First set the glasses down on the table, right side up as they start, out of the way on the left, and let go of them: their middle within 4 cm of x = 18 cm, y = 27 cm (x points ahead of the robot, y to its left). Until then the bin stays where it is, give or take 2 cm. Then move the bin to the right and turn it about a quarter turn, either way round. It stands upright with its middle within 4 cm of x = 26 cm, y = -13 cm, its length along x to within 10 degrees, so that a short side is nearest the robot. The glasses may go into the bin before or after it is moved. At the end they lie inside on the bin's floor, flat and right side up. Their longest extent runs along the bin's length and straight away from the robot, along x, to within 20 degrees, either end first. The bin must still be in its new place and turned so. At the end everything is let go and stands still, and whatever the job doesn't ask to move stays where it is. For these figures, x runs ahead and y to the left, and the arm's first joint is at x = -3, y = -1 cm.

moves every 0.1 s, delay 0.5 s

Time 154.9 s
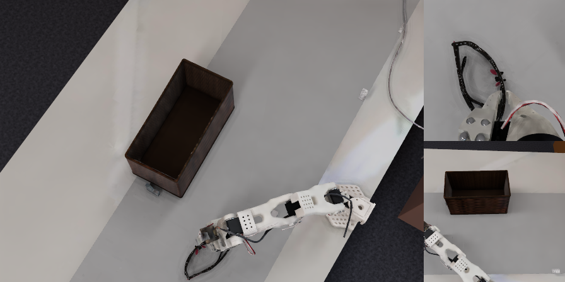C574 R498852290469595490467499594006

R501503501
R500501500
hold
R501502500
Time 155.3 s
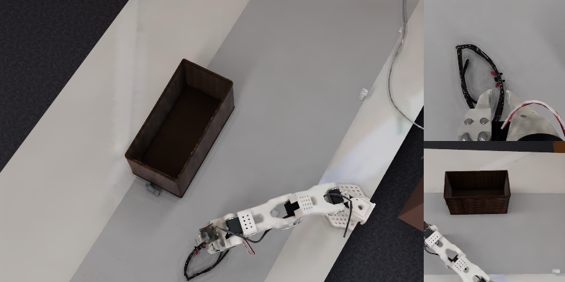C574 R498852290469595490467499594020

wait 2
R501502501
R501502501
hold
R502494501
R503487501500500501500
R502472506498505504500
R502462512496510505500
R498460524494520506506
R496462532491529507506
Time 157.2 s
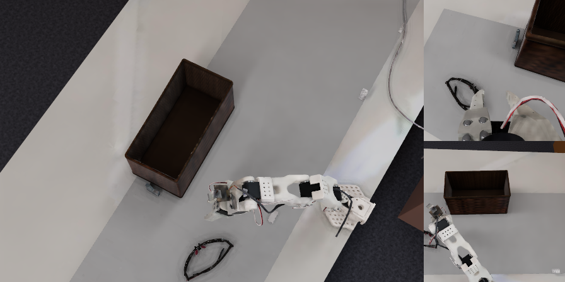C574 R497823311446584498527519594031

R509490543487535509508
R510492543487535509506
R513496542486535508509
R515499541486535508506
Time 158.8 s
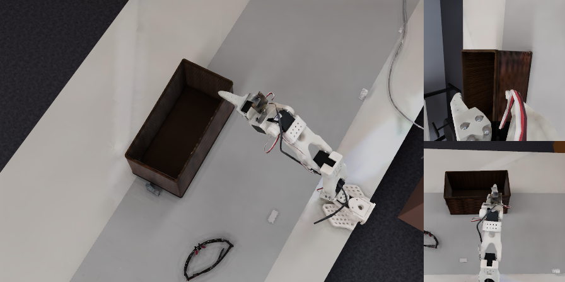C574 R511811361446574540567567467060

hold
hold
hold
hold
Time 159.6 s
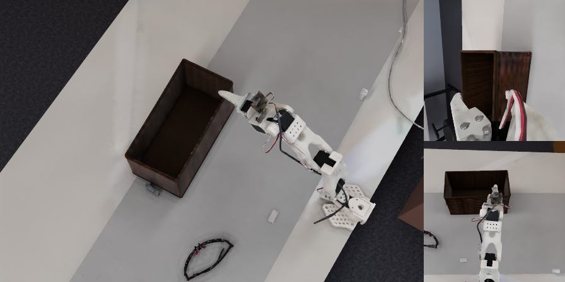C574 R511812362446574540567567466060

R495517503497500496500
R493525505496500494500
R493526505496500494500
R493528505496500494500
R495522504497500495500
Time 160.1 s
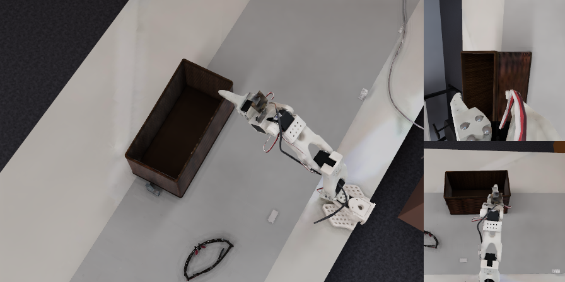C574 R511813362447575540567566466060

R497516502497500496500
R495507503500502502481
R493503504502504507481
R498502502500503503471
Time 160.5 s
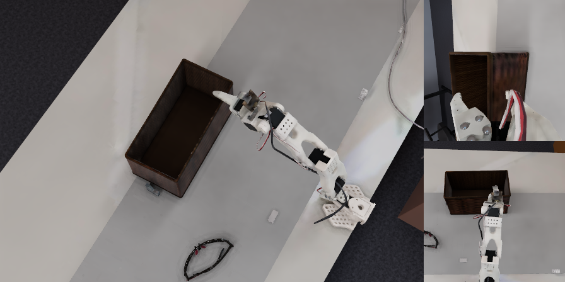C574 R508820364450578537570562463060

R502499501498502499481
R506500502496504497474
R511502502495505495482
R513504502494505494480
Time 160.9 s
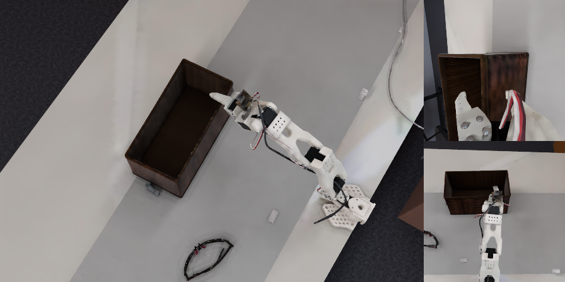C574 R506825366451579537569561461049

R512505502495505495485
R507506503497504497487
R504506503498502498488
R503506503498502498488
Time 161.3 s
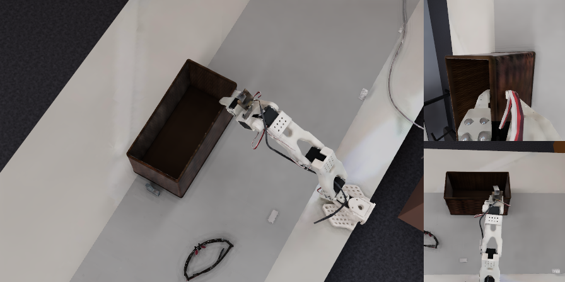C574 R507823366451579538566561457016

R503507502498501497489
R504507503498501497490
R503506502498501498490
R503506503498501498490
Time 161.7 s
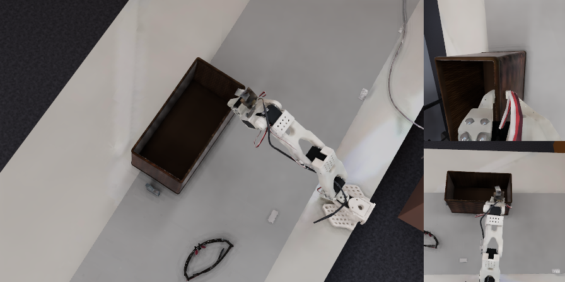C574 R509823366454581536566558453012

R503506503498502498490
R503506503
R503506503
R503506502498501497490
R503507502498501497490
R502506503
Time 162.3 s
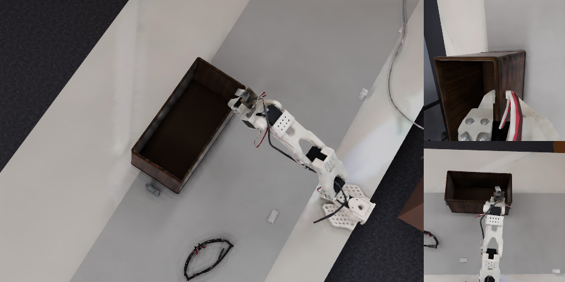C574 R509823366454581536566558452012

R502506503
R502506503
R502506503
R502507503
R502507503
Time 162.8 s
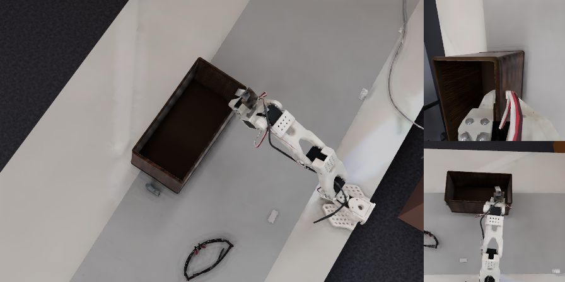C574 R510823365455582536566557452012

R502507503
R502507503
R502506503
R502506503
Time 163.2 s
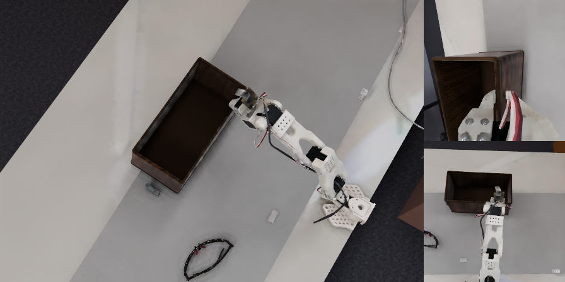C574 R510823365455582536566557452011

R502506503
R502507503
R502506503
R502506503
R502507503
R506506502497503497490
R510506501495505496490
R518506499491510495490
R524505498488515494491
R526504496486519494494
R528504495486522495495
R524503493488523497495
R523503493488524498495
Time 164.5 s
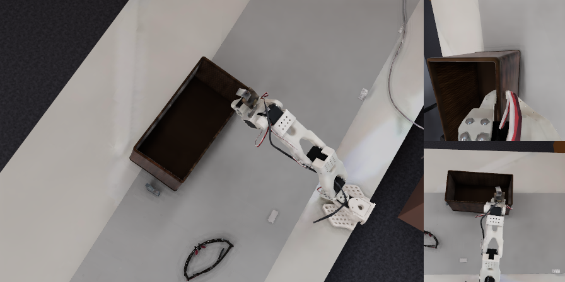C574 R513824365461586533565551444007

R521503493489525498496
R519504493490525499496
R517505493491525499496
R517506493491525499496
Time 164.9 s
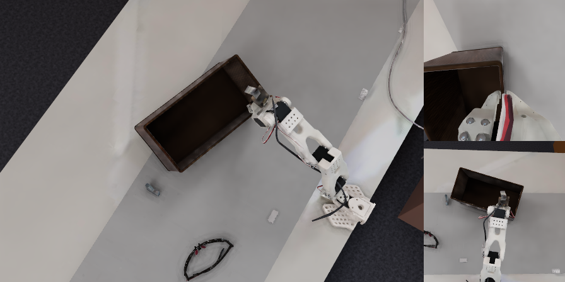C574 R523825363472592527545537419005

R515507492491525499496
R514508492491526499496
R512509492490525499496
R511510492490525498496
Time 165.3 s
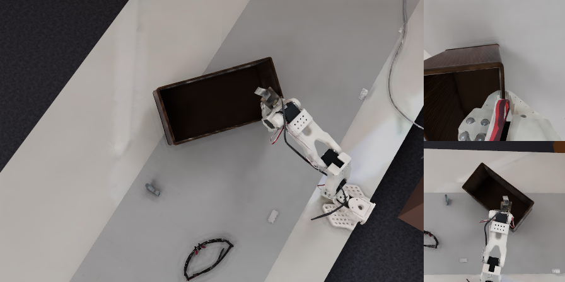C574 R529824361477594524511527404005

R509511492490522497496
R507511492491519497495
R506511492492513496495
R505511493492508495495
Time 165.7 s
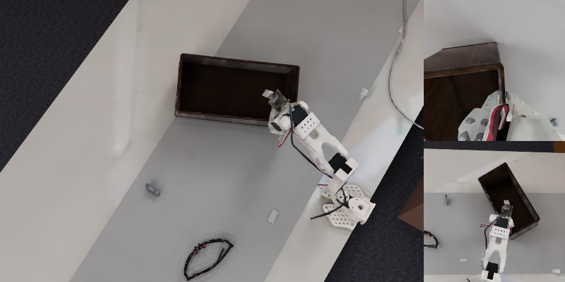C574 R534824359478595524472517405005

R505511494493504494495
R504511494493501494495
R503511493494499494514
R503511493494499494505
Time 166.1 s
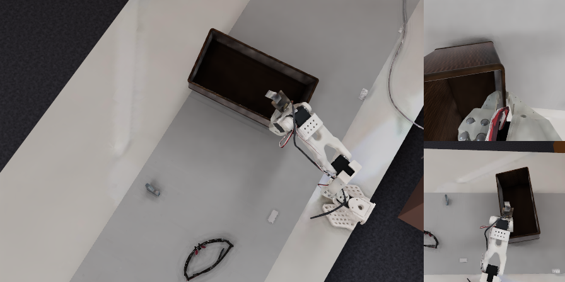C574 R535824358479595524446509416006

R502509493494498494510
R497501495499497498505
R497502496499497499518
R499502497499498499515
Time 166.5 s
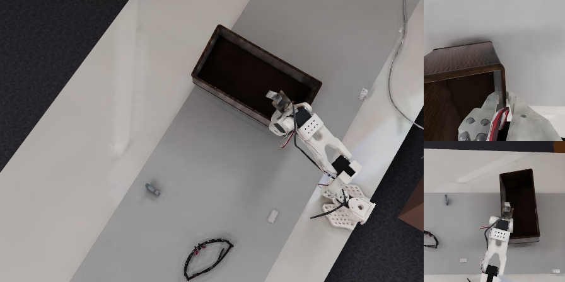C574 R536825358481596522443507418008

R498501498499499499510
R498501498
R498501498
R499502498
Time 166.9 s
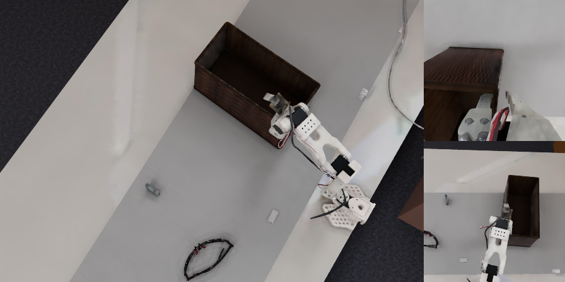C574 R537827356485597517444506417022

R499502498
R498501498
R498501498
R499502498
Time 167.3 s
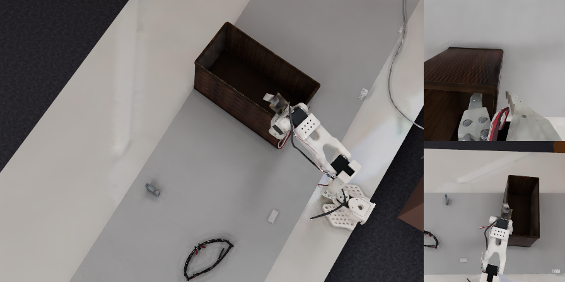C574 R537828356485598517444506417032

R499502498
R498501498
R498501498
R498501498
R498501498
R498501498
R498501498
R498501498
R498501498
R498501498
R498501498
R499501498
R499501498
R498501498
R498501498
R498501498
R499501498
R499501499
R498501498
R498501498
R499501498
R499501498
R498493498503498503500
R498484499507498507500
R493469498513497514500
R490459496517495519500
R477471486511489515500
R466487478504484508500
R458505468497481501500
R456517462494480495500
R459522456494479493500
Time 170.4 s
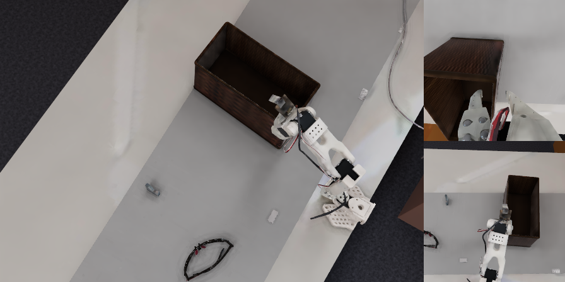C574 R535817355469590531445510417032

R463522453495480494500
R468522449496480495500
R473523447497481496500
R479525445497482496500
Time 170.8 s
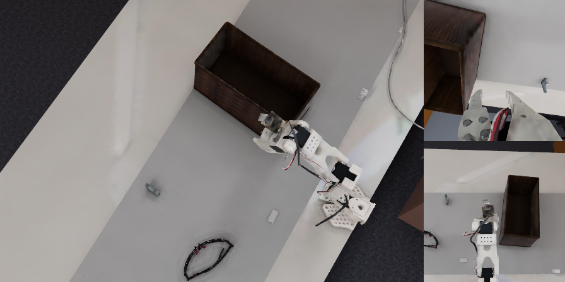C574 R520817343458589521467506406032

R483526444498482496500
R489526446498483497500
R493526447498485499500
R497521461499488498500
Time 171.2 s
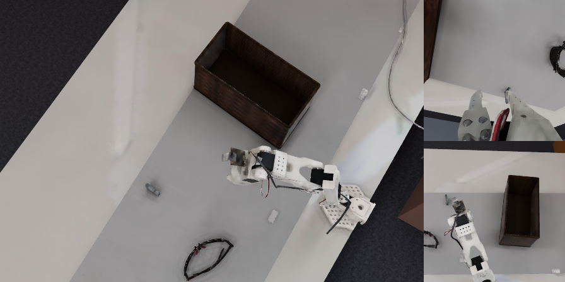C574 R506825324462592504493501400032

R500516474500492497500
R500507486500496500500
R501503493
R501502497
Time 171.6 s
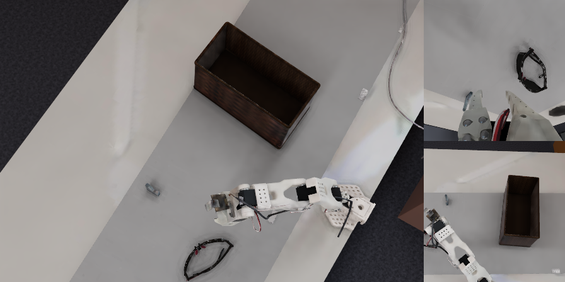C574 R501834304463593493513498401032

R501500497
R501501497
R501500497
R501500497
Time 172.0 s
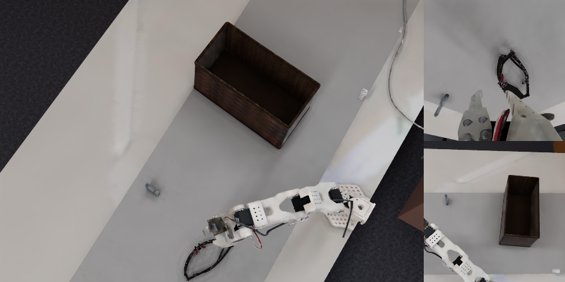C574 R500839296466593490522497402032

R501500497
R501500497
R501500497
R501500497
R501500497
R500500497
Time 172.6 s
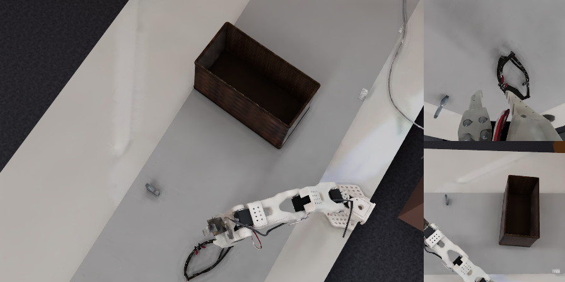C574 R500839296466593490522497402032

R501500497
R501501497
R500500497
R501501497
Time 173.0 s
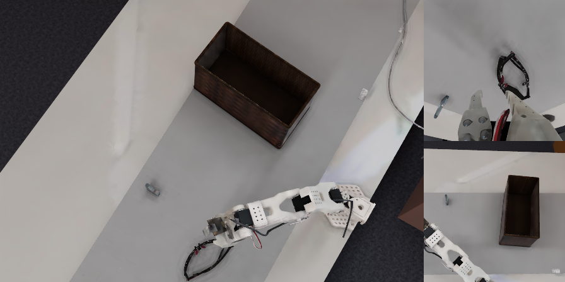C574 R500839296466593490522497402032

R501500497
R501501497
R501501497
R501501497
R501500497
R501501497
R501501497
R501501497
R499506496
R497510496
R496520495501499498500
R497528495501499496500
R499528496502499495500
R501524497502498495500
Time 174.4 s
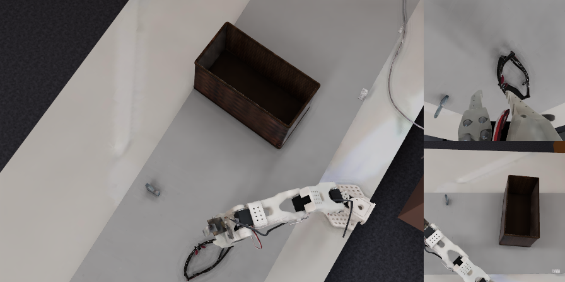C574 R500839295465593490522497402032

R501517497501498497500
R502511497
R501507500500500499486
R501504503501501499486
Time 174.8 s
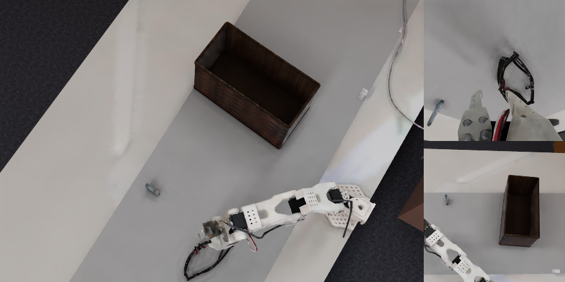C574 R498848295467594490521497402032

R500501502500500499473
R501501500500500499480
R500501500500500500491
hold
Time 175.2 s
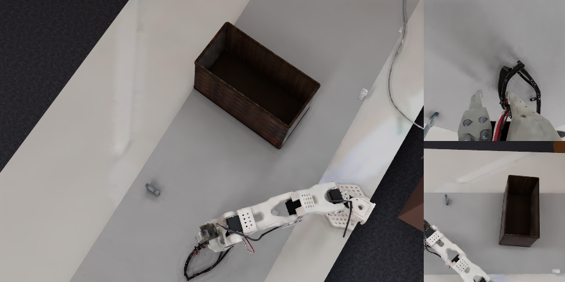C574 R497853295470595491521498402028

hold
hold
R502495500
R503490501
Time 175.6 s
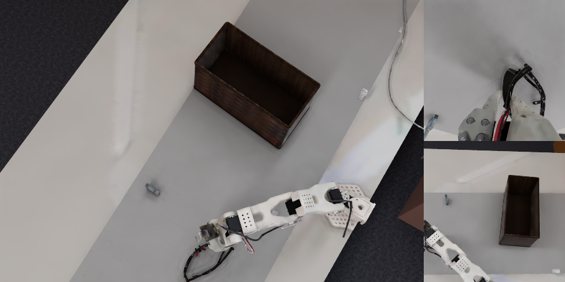C574 R497853295470595491521498402004

R506480501
R508473502
R506476501
R504483500
R501490500
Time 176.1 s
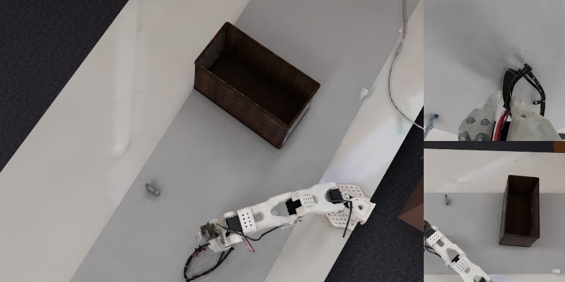C574 R498851295469595491521498402004

R499495500
R499497499
R499497499
R499497500
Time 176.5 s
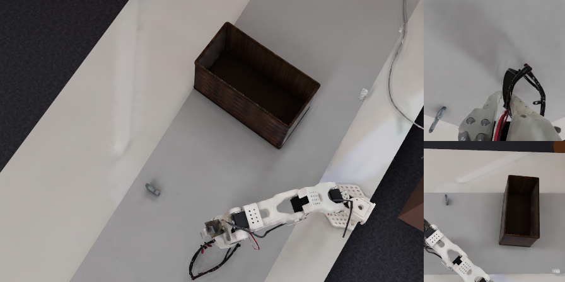C574 R501844296472596492521498402004

hold
hold
hold
R499493506500502501497
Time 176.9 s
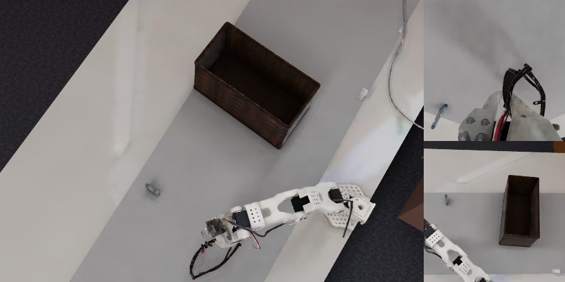C574 R501843296470595491521498402004

R499487513500504503497
R498474528499509507497
R500463538499512510497
R502458545500514513497
R504458547501515515497
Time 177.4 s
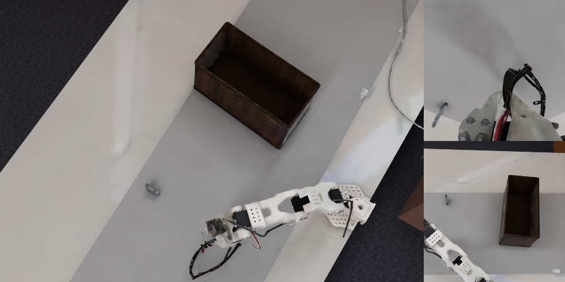C574 R501842297470595492520498402004

R507461551502517516497
R510464553503518516497
R514469556505520514497
R516475557506521512497
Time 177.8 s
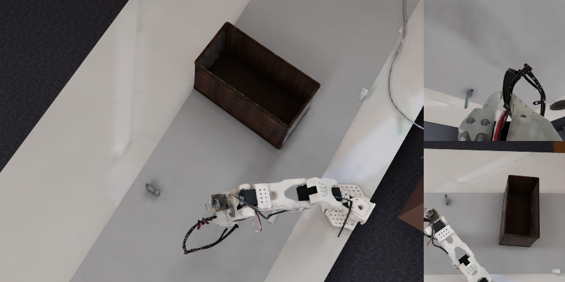C574 R501828311456590496502497400004

R521482558506522509497
R525485558506523507497
R531490556506523505497
R535494555506523503497
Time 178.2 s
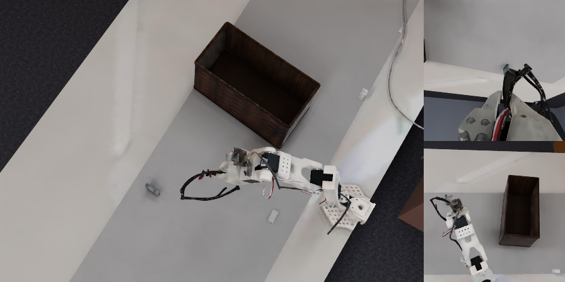C574 R505813334440579515473498404004

R541497550504523500497
R543499547503523500497
R538512536497518495497
R532524527492514492497
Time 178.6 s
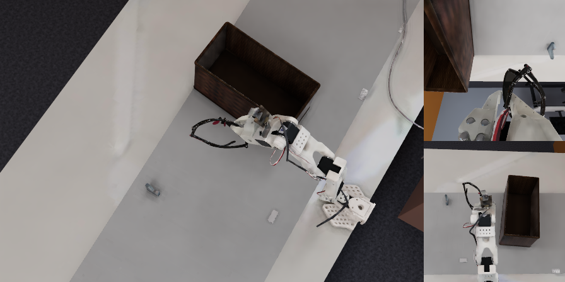C574 R516807359442570541442500418004

R519538515485508489497
R510548506479503486497
R504554500478500486497
R501549500482499489497
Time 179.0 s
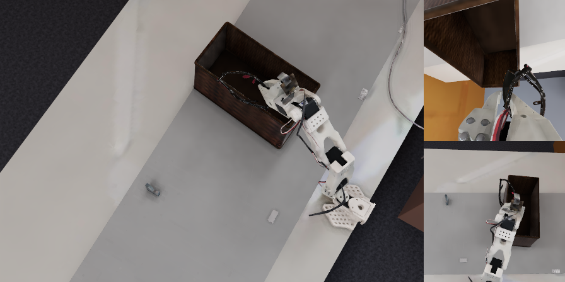C574 R533808378459569559419502442004

R501543499487498492497
R500540499491498494497
R500533498496498497497
R500529499
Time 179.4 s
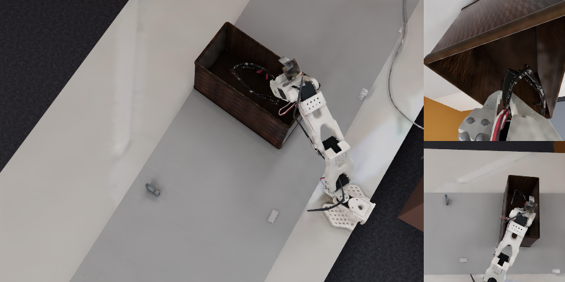C574 R538826382477588542414502449004

R500525498
R499519499
R499514499
R500511498
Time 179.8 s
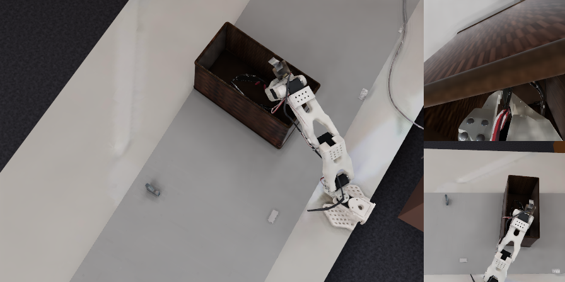C574 R538842382484594530414502448004

R499506499
R499503499
R496502497500497499514
R493503494499495499511
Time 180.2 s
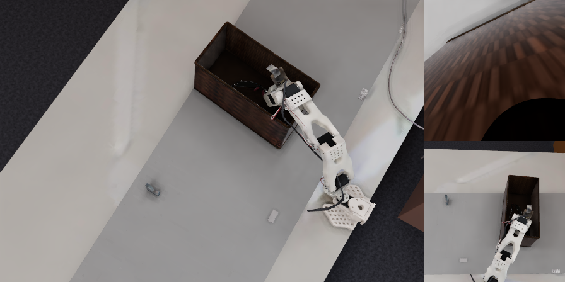C574 R538850382485594530414502448004

R494502496500496499523
R496502497500497499516
R498502498500498499510
R498502498
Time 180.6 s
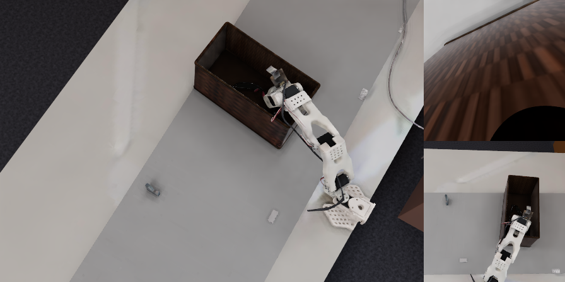C574 R538851382484594530414502448006

R498501498
R498502498
R498502498
R498502498
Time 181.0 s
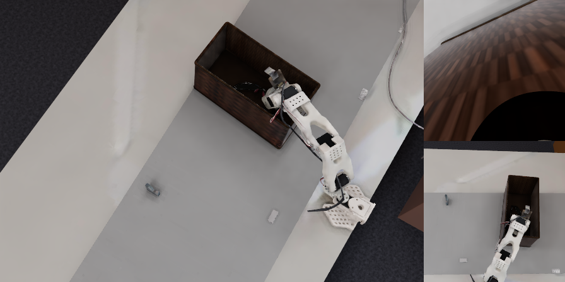C574 R537851382484594530415502447029

R498502498
R498502498
R498501498
R498502498
R498502498
R498502498
R498502498
R498502498
R498501498
R498502498
R498502498
R498502498
R498502498
R498502498
R498501498
R498502498
R498502498
R498502498
R498502498
R498502498
R498502498
R498502498
R498502498
R498502498
R499501499
R499496499
R499490498
R498477499
R498467500
R498461502505499502500
R498462501506498503500
R498454501512498507500
